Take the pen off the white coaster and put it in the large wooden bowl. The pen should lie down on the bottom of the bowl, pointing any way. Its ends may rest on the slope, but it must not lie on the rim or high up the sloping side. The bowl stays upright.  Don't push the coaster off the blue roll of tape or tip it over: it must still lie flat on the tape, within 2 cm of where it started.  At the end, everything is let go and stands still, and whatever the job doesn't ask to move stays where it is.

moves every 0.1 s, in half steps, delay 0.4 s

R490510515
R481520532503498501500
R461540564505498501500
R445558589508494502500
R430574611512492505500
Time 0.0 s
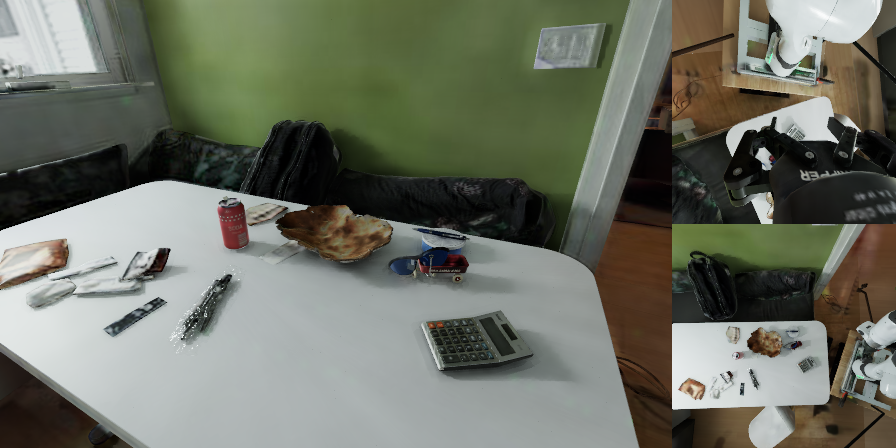C526 R617500349500592462431472433088e672436271

R424582624512490505500
R422584633513490506500
R421582635516488507500
R417580637517488509500
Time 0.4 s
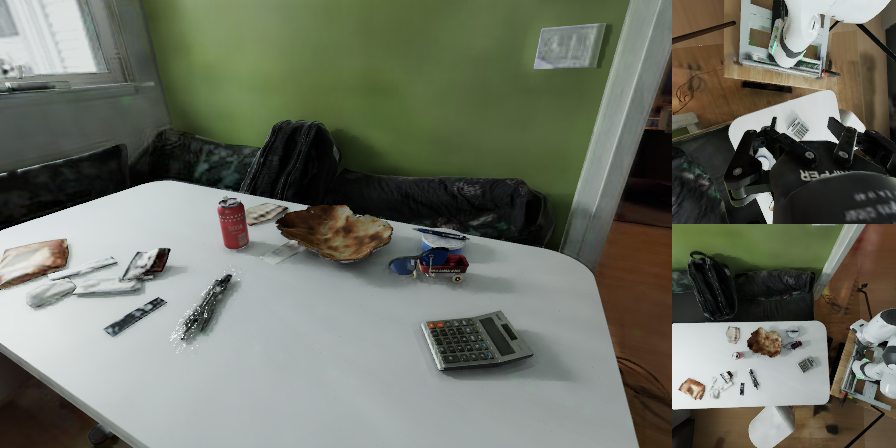C526 R610508359499595468432476431088e667433277

R417580637518488508500
R419584636518488508500
R419588636518488508500
R421592635519488510490
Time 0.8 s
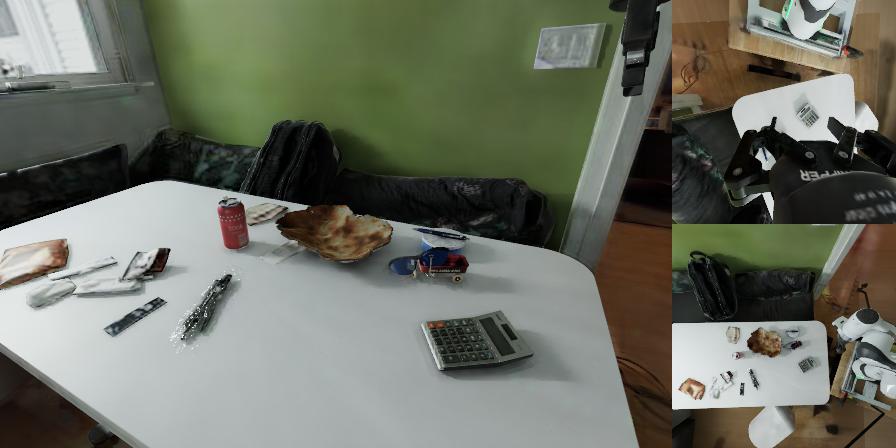C526 R600520375498597476436480426088e658430289

R421596635521488509490
R423600632520488507484
R424604629520488507493
R426612625518488508486
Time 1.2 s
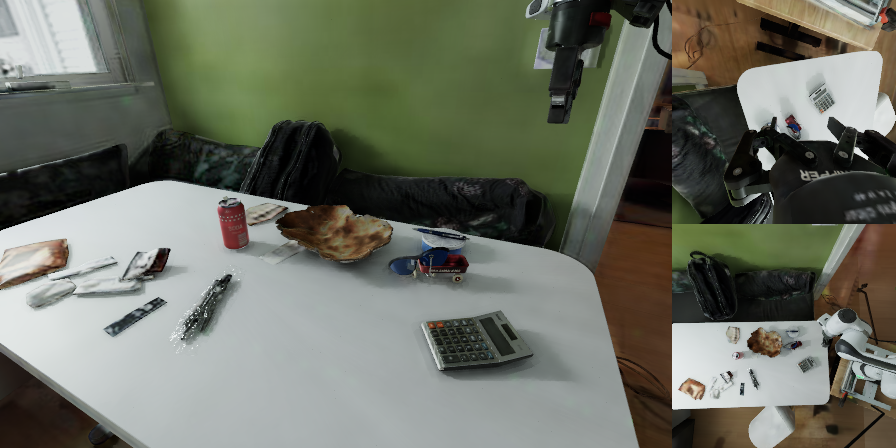C526 R589533394495599486440486421087e646430302

R428618624517488506493
R434624614515488505485
R437628603515490505490
R448620583511492503490
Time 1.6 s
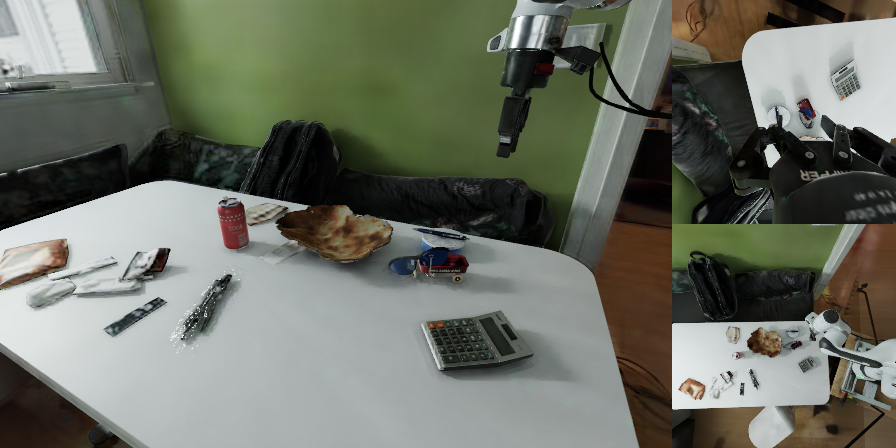C526 R578549411491600497444493417070e633434315

R460610567508494502500
R472584548505496504500
R480562537503496505500
R485532527
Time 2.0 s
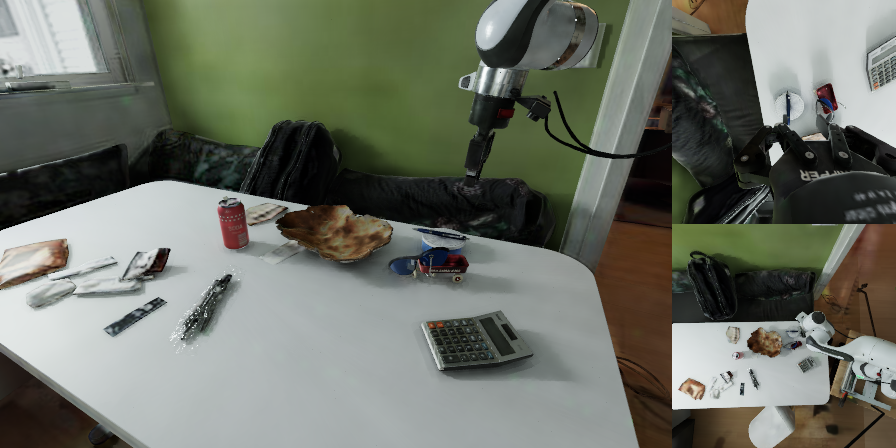C526 R569570426489599505448499414055e619443329

R489510520
R488498516
R489494513
R492496509
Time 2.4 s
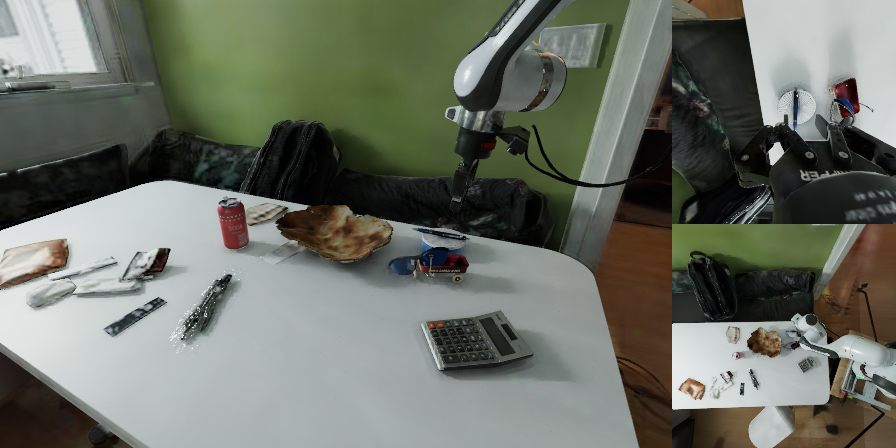C526 R567582430489599507449500414052e613450336

R496500505
hold
R500504500
hold
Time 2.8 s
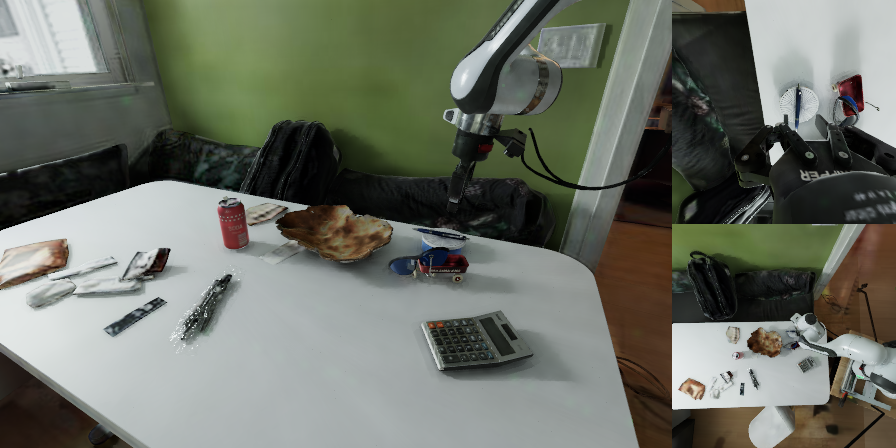C526 R566582432488599507450500413052e613451338

hold
hold
hold
hold
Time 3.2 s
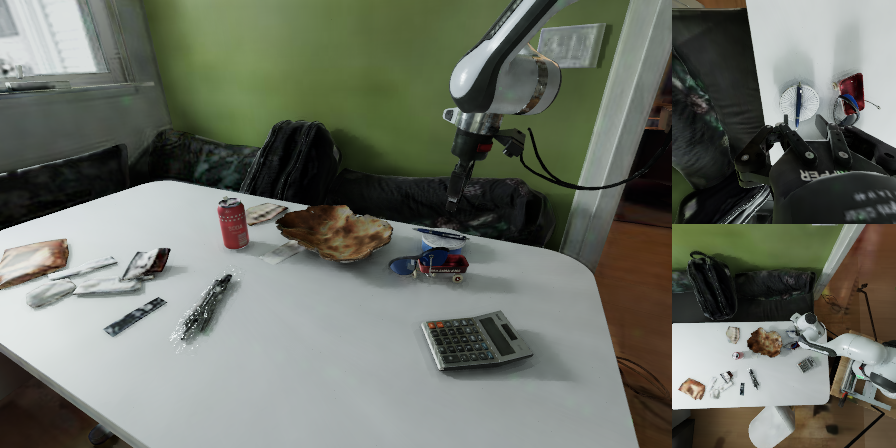C526 R566582432487599507450500413052e613452338

R493516500
R485532502
R480548505499498498500
R475560509
R479562512502496499500
R482560513
R487552514
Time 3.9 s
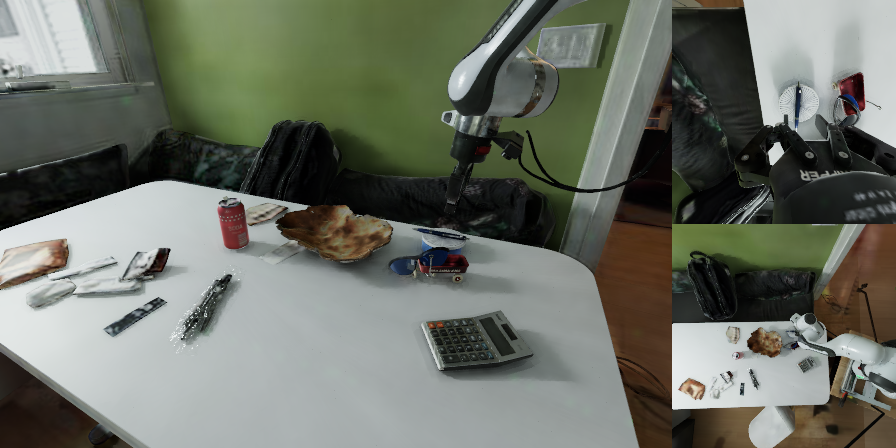C526 R564585431487599506451499413052e612454340

R491546512
R493536511
R494530510
R493522508
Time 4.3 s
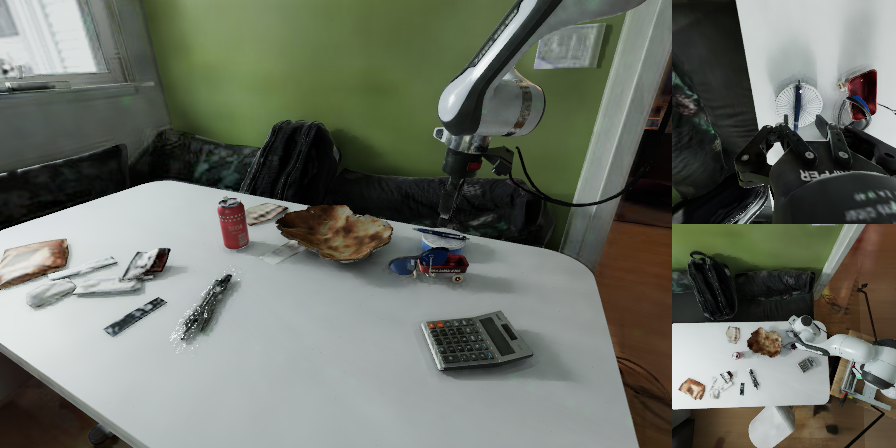C526 R562593432488599506452499412052e609458343

R495516507
R496508505
R496504505
R498500504
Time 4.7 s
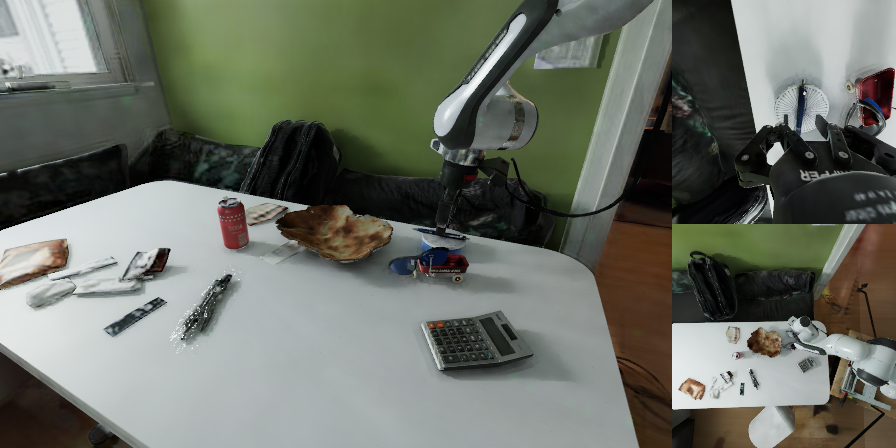C526 R561599433488599506452499412052e607462345

R498500504
hold
hold
R500502500500500500460
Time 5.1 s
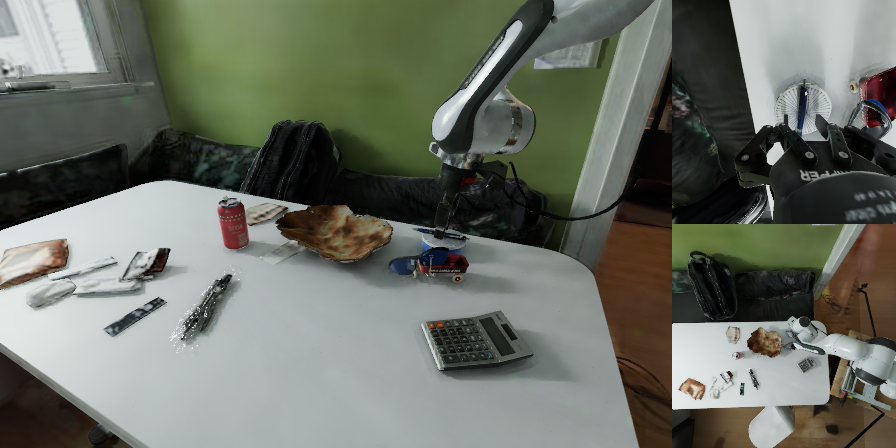C526 R561600433488599506452499412052e607463346

R500500500500500500460
R500500500500500500460
R500500500500500500461
R500500500500500500471
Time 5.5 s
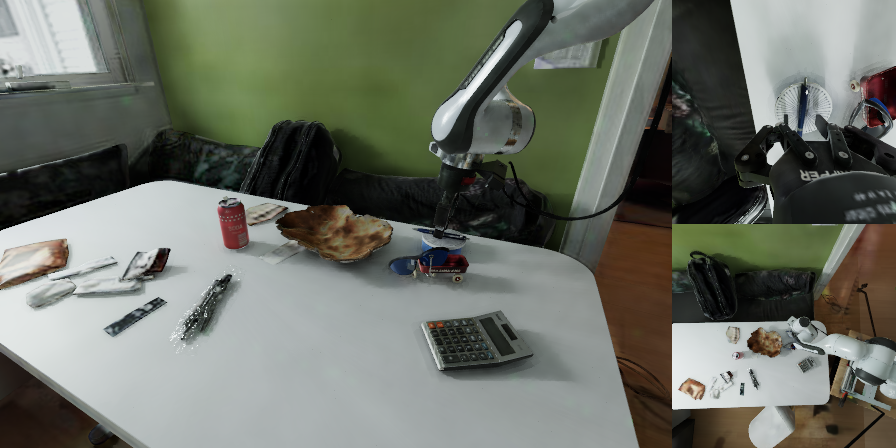C526 R561600433487599507452500412051e607463346

R500500500500500500481
R500500500500500500490
R500500500500500500491
R500500500500500500491
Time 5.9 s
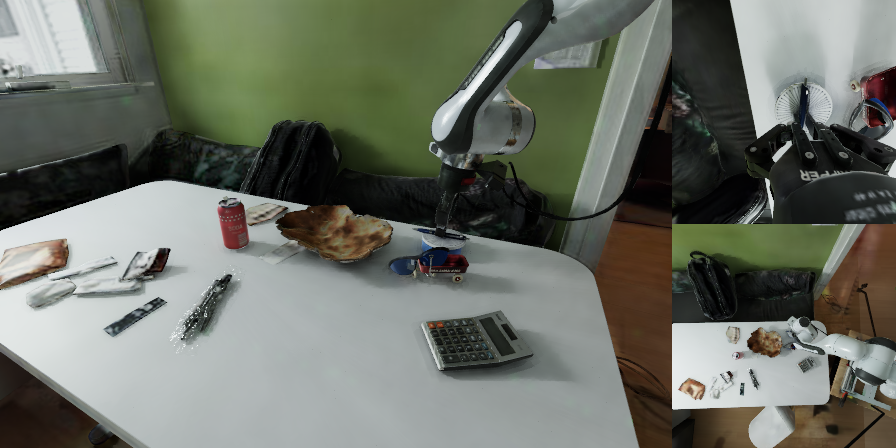C526 R561600433487599507452500412014e607463346

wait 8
R500482500
R498466501
R486432499500502500491
R476404495500506500491
R438388489497512499491
R408384484495518496491
R374412482494524494491
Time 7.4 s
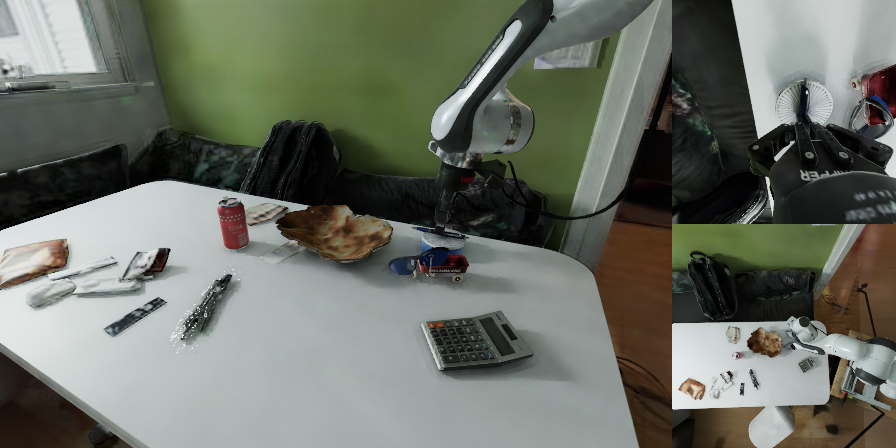C526 R559598435487599508452501412009e607462345

R358446485496528493491
R350478492495530491491
R350502500497530490491
R357524513498530489491
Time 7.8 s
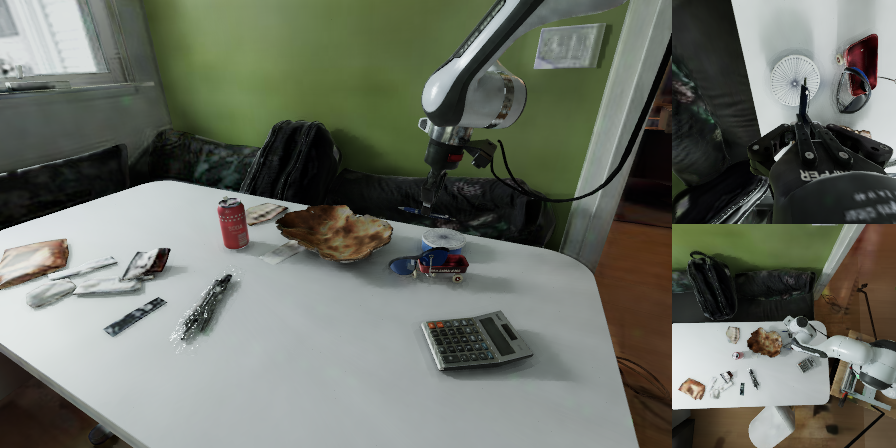C526 R546583435484598508448498415009e605460341

R365536518500528488491
R381552522500524488491
R393562522502522487491
R416572523503518489491
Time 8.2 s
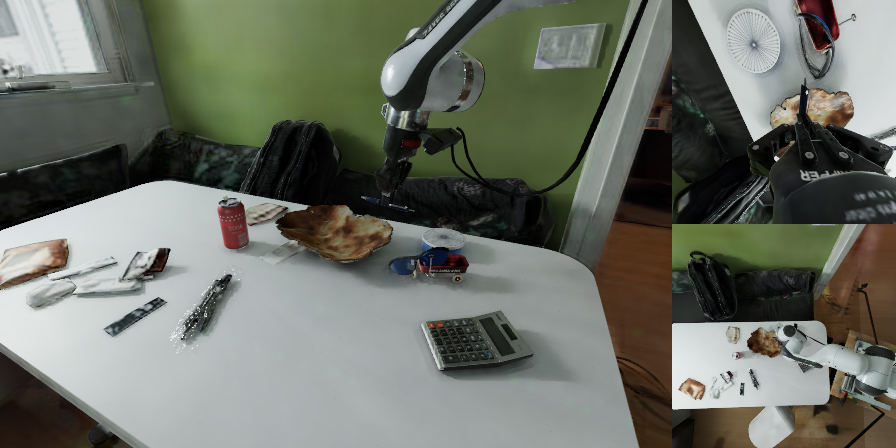C526 R521579431483598507437495422009e597466339

R434578522505516488491
R456578520505512488491
R471574517505510488491
R483562514506506490491
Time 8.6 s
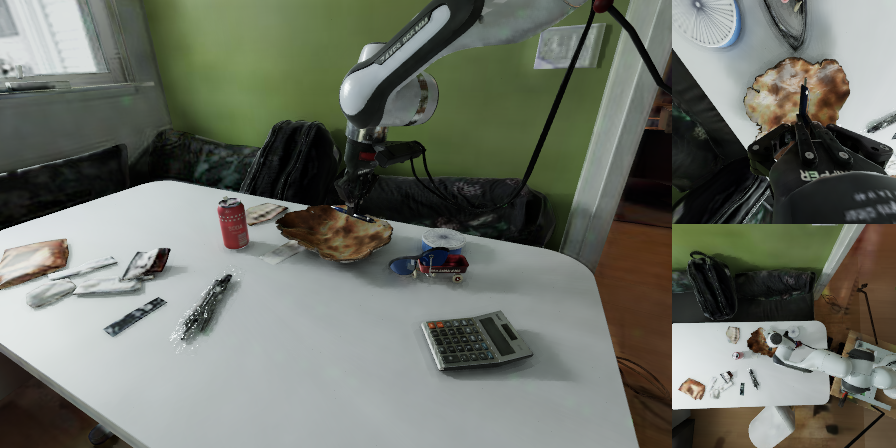C526 R505585431484598507431494428009e589480341

R492550514504506491491
R498534513504506491491
R502522512504506491491
R505510509504504491491
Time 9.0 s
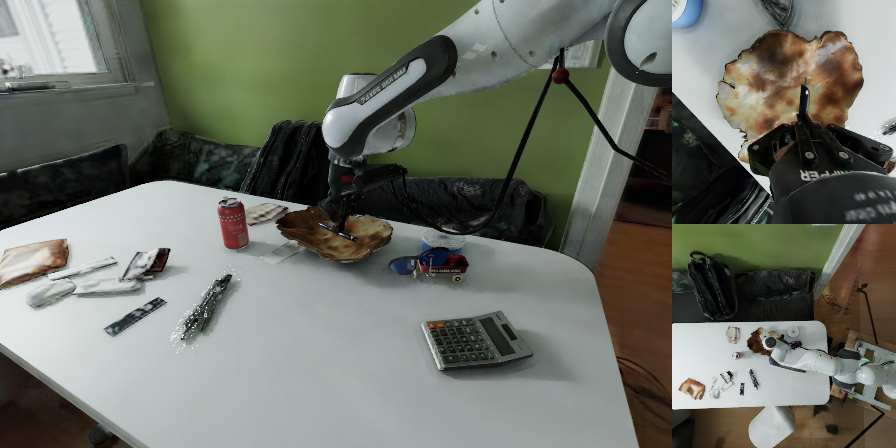C526 R497599432485599508428495431009e585496344

R506502506504504491491
R506496503504504491491
R508496502503504489491
R510496501501504490491
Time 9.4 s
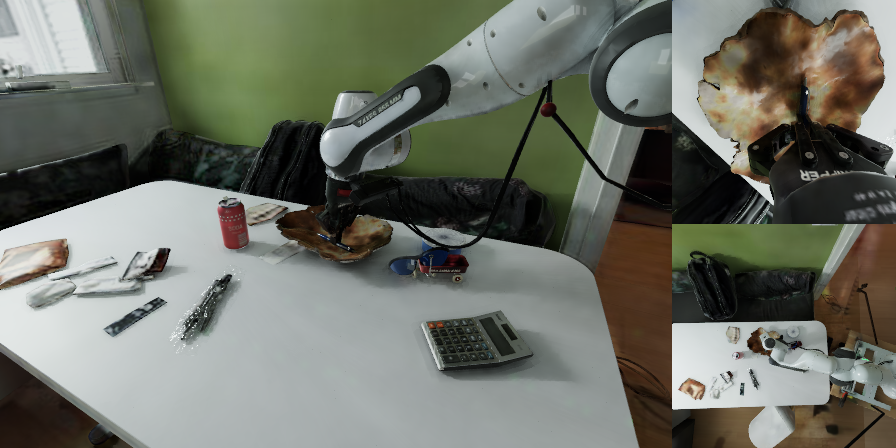C526 R496605433485599508428495431009e585503345

R510496501501504490491
R508498502502504492491
R505498501503504494491
hold
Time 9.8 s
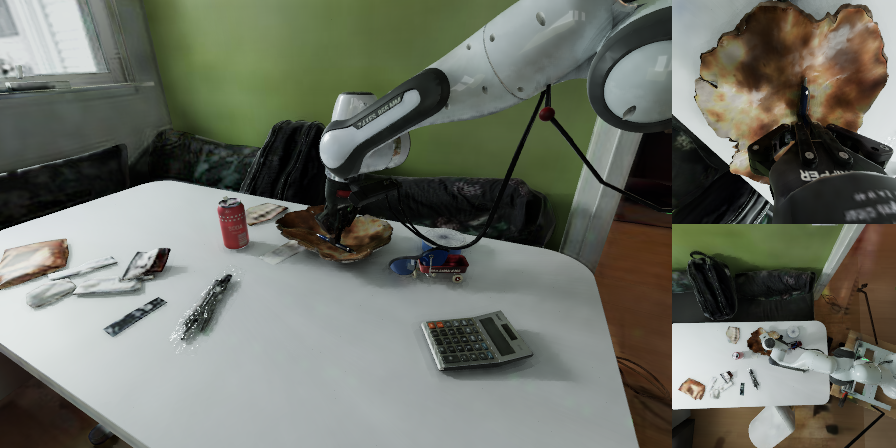C526 R496604433485599508428495431009e585504345

hold
hold
hold
hold
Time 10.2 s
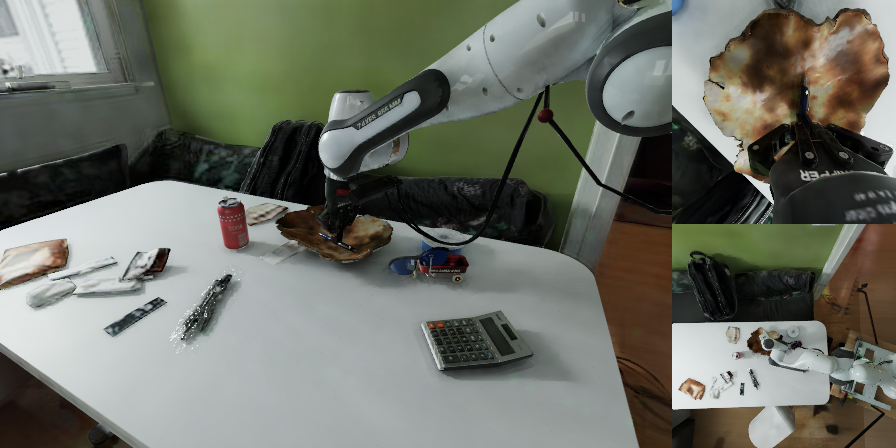C526 R497604434489599509427498432009e585505345

hold
hold
hold
hold
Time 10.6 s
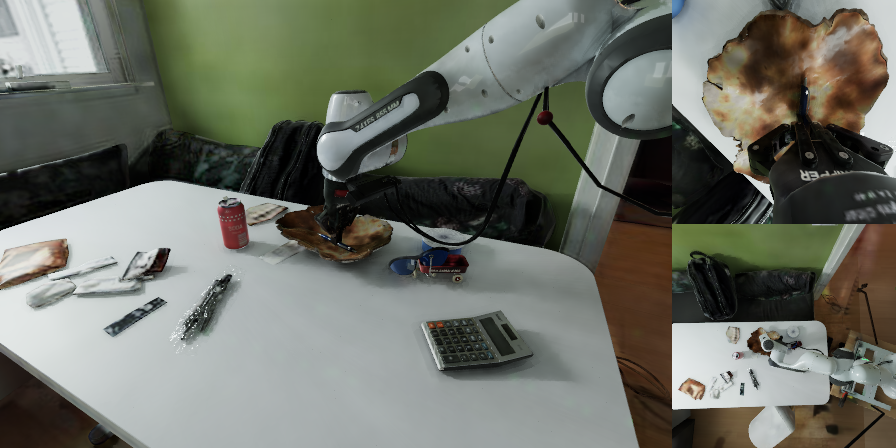C526 R496604433490599510426500432009e584505345

R500500500498500501521
R500500500498500501521
R500498500498500501540
R500498500498500501534
R500480500498500501531
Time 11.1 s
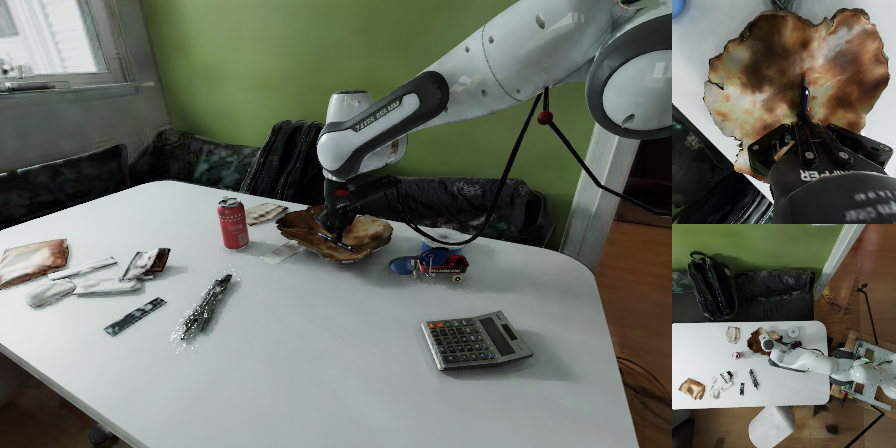C526 R497604434490599510426500432009e584505345

R499462498499500503522
R503426494498500501528
R509394488498500501518
R525376474497500499528
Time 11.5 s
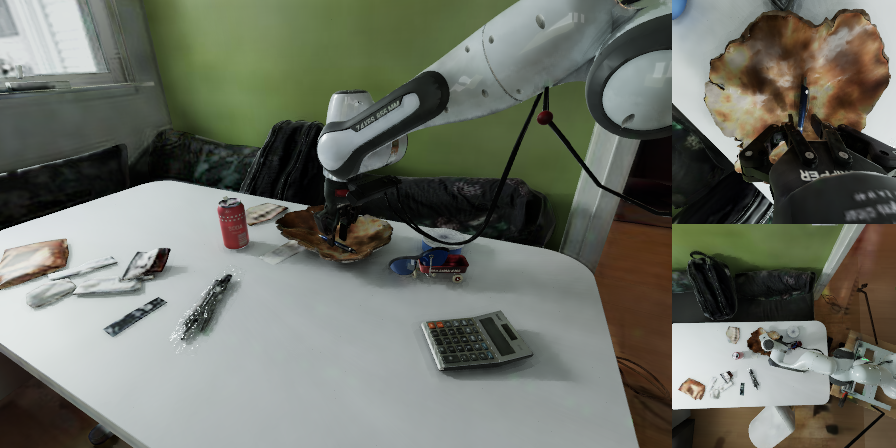C526 R497604434490599510426500432047e584504345

R538372462496498498521
R550388451497498495511
R557408442497496495500
R557436442497496495500
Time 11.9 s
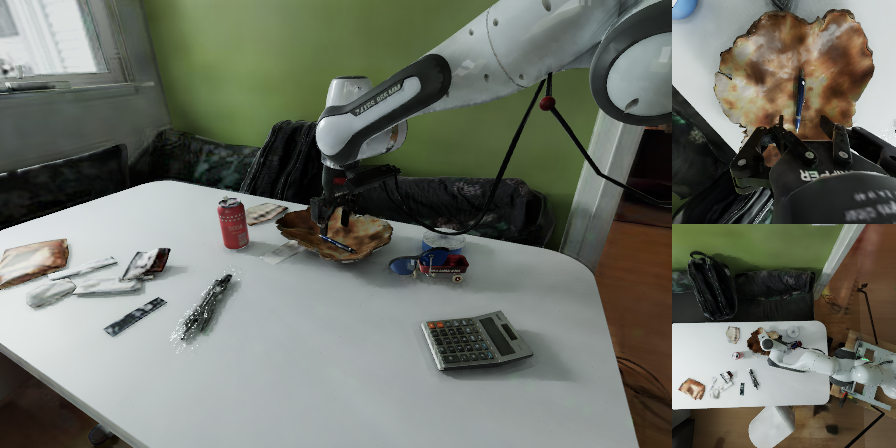C526 R495595435488599511426499433071e585500344

R554458446497496495500
R543478459498494497500
R531490470501494497500
R523498480502494499500
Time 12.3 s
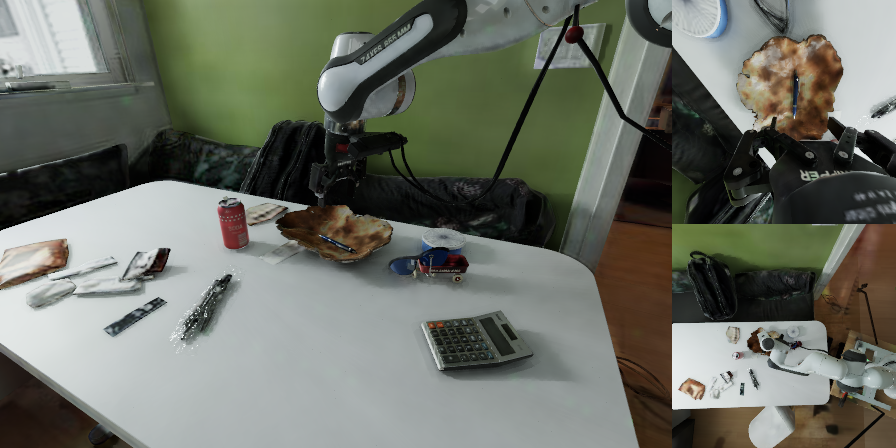C526 R499577432488599511425498434088e587484341

R517500486503494501500
R512500489503494501500
R510498490503494501500
R511498487
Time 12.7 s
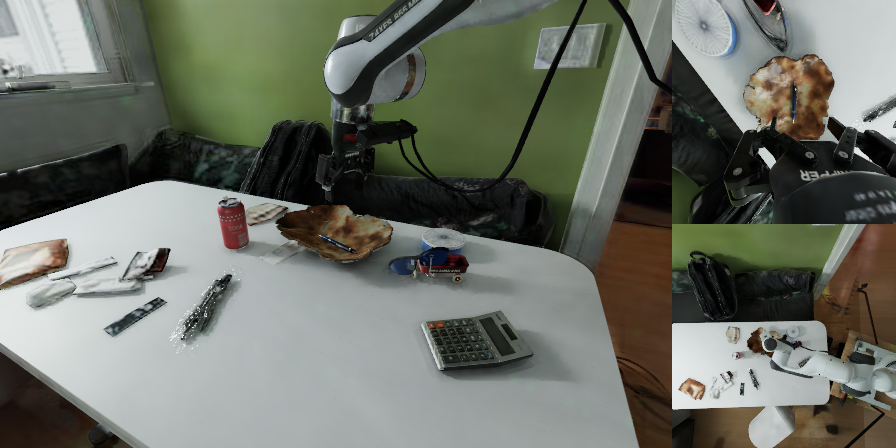C526 R502574429490599509425498434088e588477338

R514504488
R513508490
R510510497
R504508500
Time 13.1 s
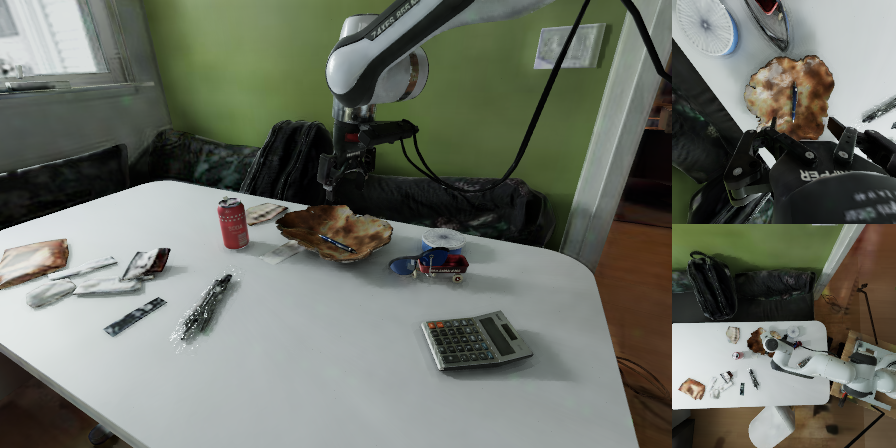C526 R502573428489599510426498433088e588475337

R501506502
R497502502
R495500503
R495500503
